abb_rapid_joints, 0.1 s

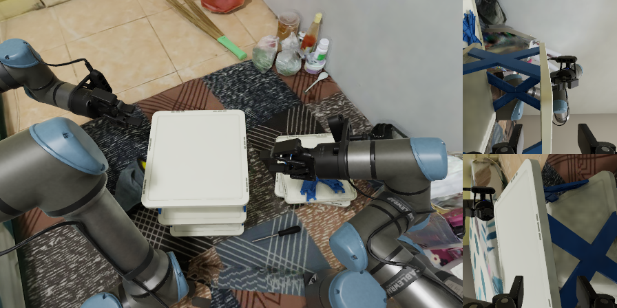R joints -60 -50 -140 -27 125 67, 293 -112 374, 30 81 -50, -18 -47 -86, 54. L joints -62 -120 -75 -165 53 90, 473 218 342, -39 -92 2, 1 2 100, 56. Camera 27 -3 943, 46 -4 -89, -9 -100 0
T_ROB_R: MoveAbsJ [-59.9,-49.7,-140.2,-26.8,125.0,67.3], vmax, fine, tool0;
T_ROB_R: g_MoveTo 53.8;
T_ROB_L: MoveAbsJ [-61.8,-119.7,-75.2,-165.4,52.8,90.0], vmax, fine, tool0;
T_ROB_L: g_MoveTo 55.6;

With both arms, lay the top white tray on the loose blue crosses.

T_ROB_R: MoveAbsJ [-54.0,-50.7,-142.2,-20.9,119.9,72.3], vmax, fine, tool0;
T_ROB_R: g_MoveTo 54.0;
T_ROB_L: MoveAbsJ [-63.5,-117.0,-78.9,-164.3,51.1,90.1], vmax, fine, tool0;
T_ROB_L: g_MoveTo 54.7;
